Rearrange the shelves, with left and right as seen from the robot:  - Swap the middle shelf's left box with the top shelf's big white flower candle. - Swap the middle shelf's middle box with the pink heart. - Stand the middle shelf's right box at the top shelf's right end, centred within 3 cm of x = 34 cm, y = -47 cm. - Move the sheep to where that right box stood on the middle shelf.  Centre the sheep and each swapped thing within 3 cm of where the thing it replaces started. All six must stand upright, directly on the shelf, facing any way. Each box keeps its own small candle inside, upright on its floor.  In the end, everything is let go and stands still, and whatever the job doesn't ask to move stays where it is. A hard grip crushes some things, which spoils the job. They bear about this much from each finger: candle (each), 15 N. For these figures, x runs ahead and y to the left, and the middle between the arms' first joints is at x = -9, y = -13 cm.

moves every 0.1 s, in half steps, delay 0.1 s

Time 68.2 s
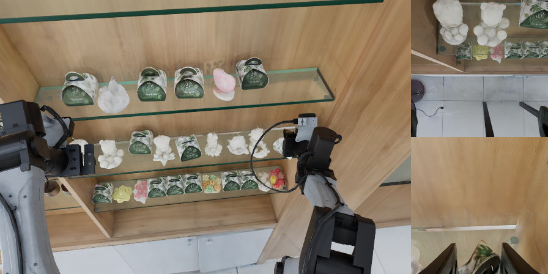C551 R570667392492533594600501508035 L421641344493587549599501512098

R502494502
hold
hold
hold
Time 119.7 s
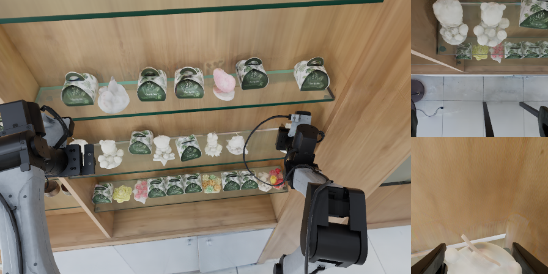C551 R573674401512531594599500488051 L421641344493587549599501512098

R499536496494500499500
R499532496
R500516500
hold
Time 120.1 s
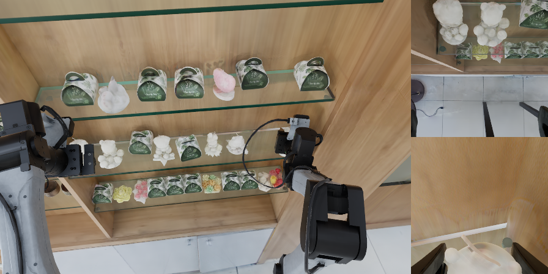C551 R573678400512534593599500488051 L421641344493587549599501512098

hold
hold
hold
hold
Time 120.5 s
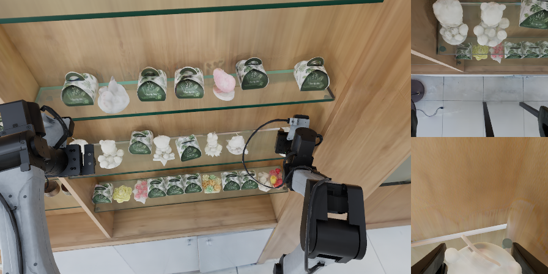C551 R573678400512533594599500488051 L421641344493587549599501512098

hold
R500500500500500502524
R500500500500500502524
R500500500500500502514
hold
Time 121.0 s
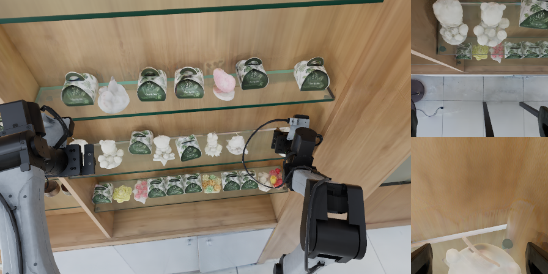C551 R573678400512533594599500488074 L421641344493587549599501512098

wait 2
R497500479498500502500 L503500510508496501493
R493496457496500501500 L508498519516494504493
R489492430494500501500 L513500524522492505500
R485484411494498501500 L521498527525492507500
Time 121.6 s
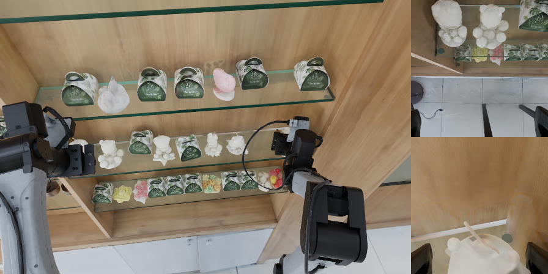C551 R572678396512534593599500488074 L422642345492585552599501513092

R488484422 L513494526523490507500
R484490423492496503500 L515494528525488507500
R476496420489492505500 L516496530527486508500
R471494412487490504500 L522500529530488506500
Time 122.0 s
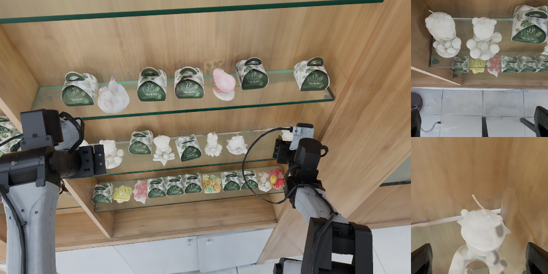C551 R571672386511532594599500488074 L426643348490580559599502514092

R476502432487490504500 L511492524526488505500
R468490450487484504475 L515492526530486506500
R459486458485478504475 L524494529531486506500
R449464459488472502486 L537504529534488504500
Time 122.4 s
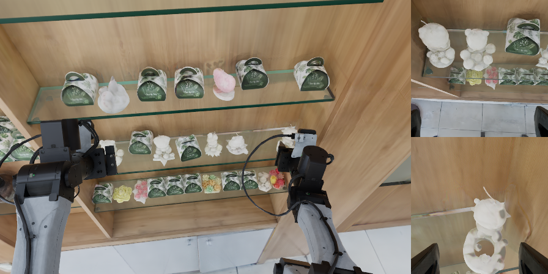C551 R566668376505535594600502494050 L433646350487573567599503516092

R457452470496476501500 L521494525530486504500
R454440480498474502500 L517492526532484502500
R452444484496470501500 L523492527534484502500
R445434485496466501500 L535500527534486502500
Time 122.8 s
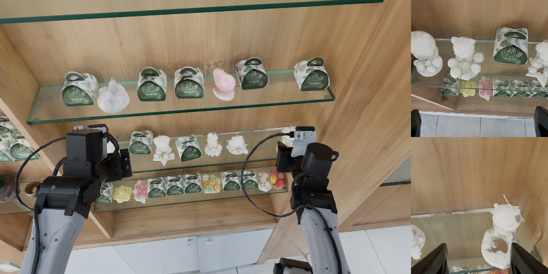C551 R561659374495535594600503505050 L439649353485565575598503518092

R454442484498472500500 L523494523530486502500
R450442481498472500500 L521490525532484500500
R446444481496468499500 L525490525534484500500
R438428482496464499500 L537496523536486499500
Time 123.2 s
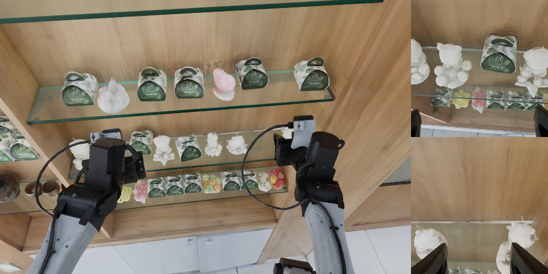C551 R556648373483534593599503517050 L446652355483556581598502519092

R450444483498472500500 L524490519531486498500
R448452483496470501500 L522486521533484498500
R448458481492470501500 L525486523537484497500
R442438482494466501500 L539498523537486497500
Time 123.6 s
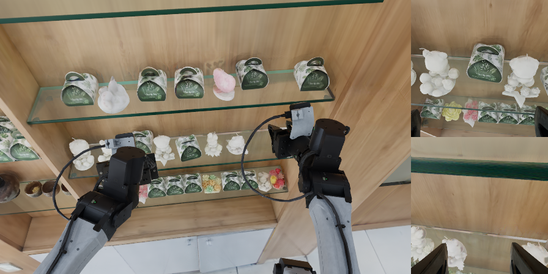C551 R550638373473532591596503528050 L452653357482548586598500521092

R452448482496472501500 L524498519529486498500
R450450480496470501500 L525492521531486496500
R448454479492468501500 L528488520535484494500
R440440480492466501500 L542498519535486494500
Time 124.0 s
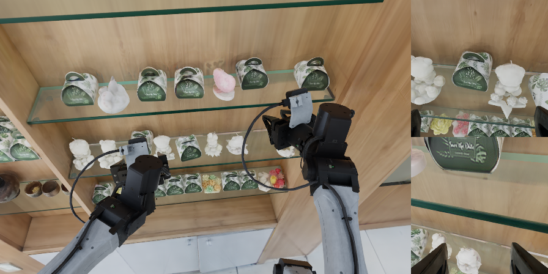C551 R545628372462531587592503539050 L459656359480538591597498522092

R452454478494472499500 L526498515527488495500
R452454478496472499500 L528498516529488496500
R452454482494472499500 L534500516531488496500
R445438487496468499500 L552516517528490500500
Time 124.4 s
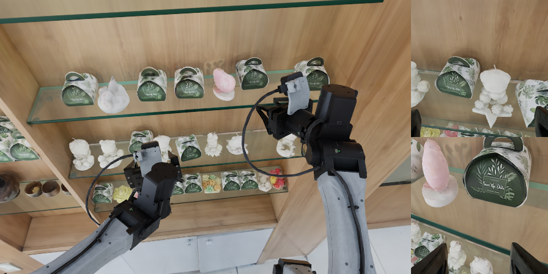C551 R538617372452531582586502550050 L466659362479528594597495524092

R456456482496474499500 L535510513522490499500
R462472483496480499500 L535508513518490500500
R465486489494484499500 L539510513516490500500
R464480499496486499500 L554530517511494505500
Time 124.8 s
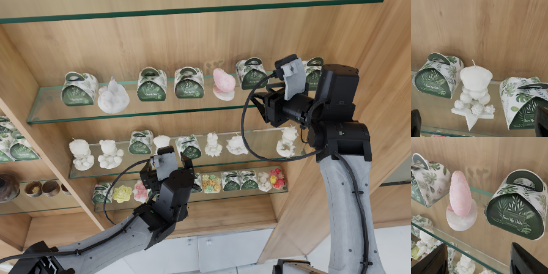C551 R532608373443530577580501559050 L475665364477520595597495524092

R472482500498488498500 L547526514507494505500
R476490497498492500500 L540510515508494501500
R480498495496494499500 L538496515508496497500
R482502498496494499500 L538500515506496499500
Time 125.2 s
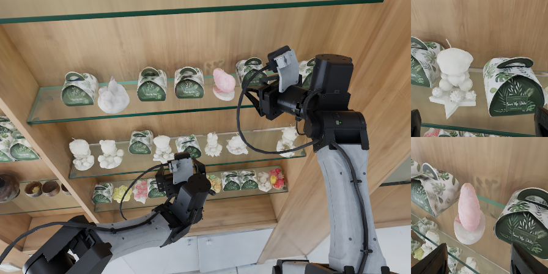C551 R529606374440530575578501562050 L482672366477520595597500524092

R488502498 L527502510
R490502497 L521504507
R491500495 L517502506504496499500
R491500495 L519502507502496498500
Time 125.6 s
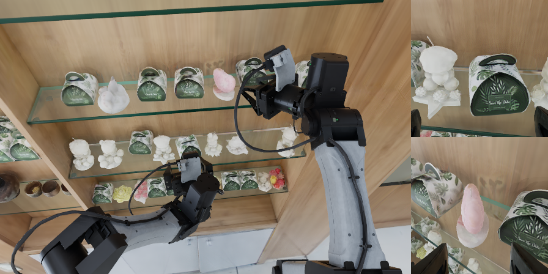C551 R527606375439530573577501564050 L487674368477520595597501523092

R492500497 L519504507
R492500499 L517502506502498498500
R494498499 L516506504
R494498499 L516508504500498502500
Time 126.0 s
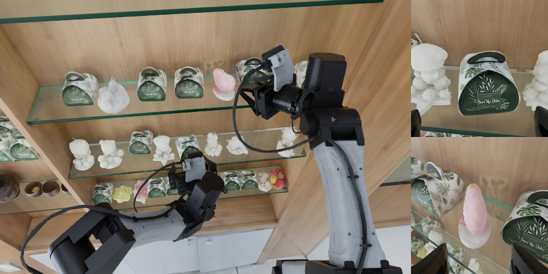C551 R527607375439531573577501564050 L489675369478520595597501522092

R494496499 L516504504
R494494497 L512498504
R494494497 L506498501
R497492496
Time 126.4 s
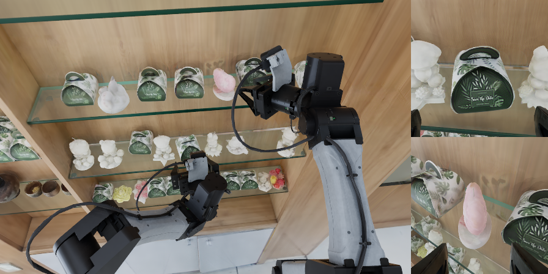C551 R526607376439531573577501564050 L491676369478520595598502522092

R497492496
R497494496
R498498498
hold
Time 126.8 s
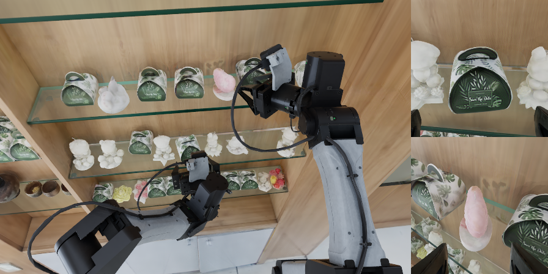C551 R526606376439531573577501564050 L491676369478520595597501522092

hold
hold
R500504498
hold
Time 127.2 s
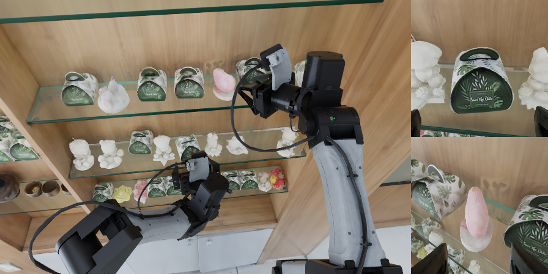C551 R526606376439531573577501564050 L491676369477520595597502524092

hold
hold
hold
hold
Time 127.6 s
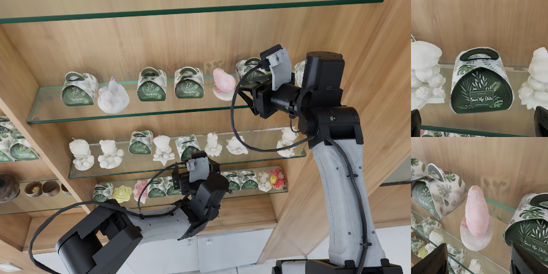C551 R526606375439531573577501564050 L491676369477520595597502523092

R490498517502502498500 L502502516502502498500
R480496534506504499500 L504504535502504496500
R468500546506504499500 L500508544
R465502554506504501500 L496508550
R467502554506504501500 L494504548
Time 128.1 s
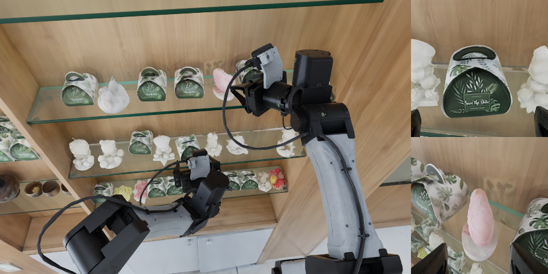C551 R522608379439533572576501564050 L491678373477520595597501524092

R471498551508504501500 L496502544
R481490538510504501500 L498498532
R486486532510504501500 L498498528
R486484528510502503500 L499498526500504500500
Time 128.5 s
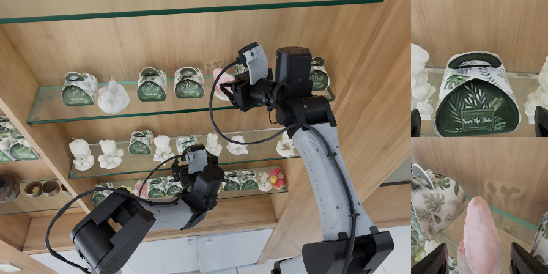C551 R517612385439534572577502564050 L490680378477520595597501524092

R484488528510502503500 L498500528
R485492526508500501500 L497500526
R490490519508500501500 L496502518
R492492517506500501495 L494504517500504500488
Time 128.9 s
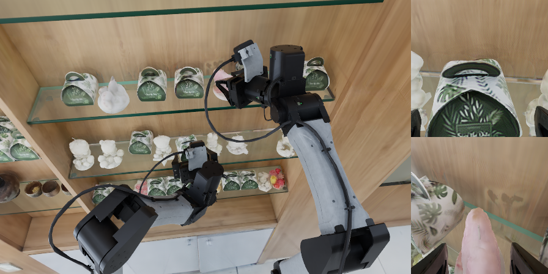C551 R514612388439533572577502564050 L490680381476520595597500524092

R490492517506500501495 L493504519500504500488
R488492517 L493504523500502500493
R486494518504500502500 L493502523
R490492515 L495500520
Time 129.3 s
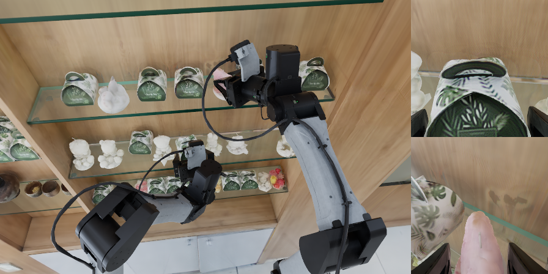C551 R513613389439534572577502564046 L489681383476520595597501524080

R494488513506500503500 L496498514
R497486510508500501500 L497498510
R499484508508500501500 L499496510
R499484508508500501500 L499496510
R499484508508500501500 L499496510
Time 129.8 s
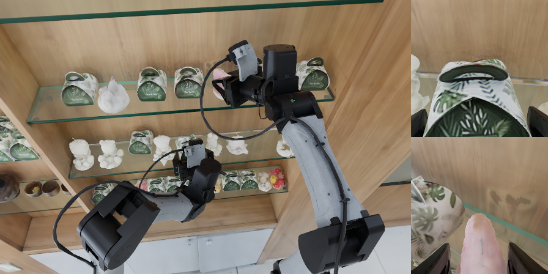C551 R512614390439534572577503564046 L489681384476520595597501524080

R499486508506500501500 L499498508
R499492506 L499498504
R499498504
hold
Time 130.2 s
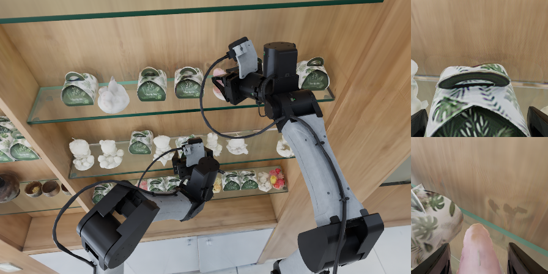C551 R512612391439531573577501564046 L489681385477520595597501523080

hold
hold
hold
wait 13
R500502500500500500484 L498502500500500502488
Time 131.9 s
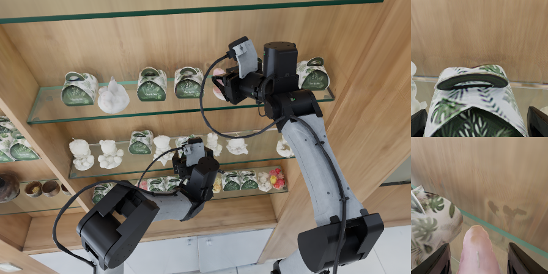C551 R512611391439531573577501564045 L489681385478520595597501523080

R500502500500500500484 L498502500500500502488
R500502498500500500491 L500502498500500502493
hold
hold
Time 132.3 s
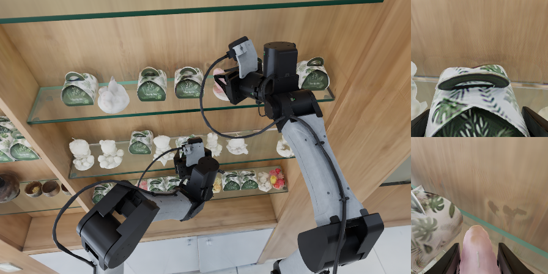C551 R512612391439531573577501564030 L489681385478520595597501523070

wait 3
R500496498
R500496498
R500496498
R500494498
R500494498
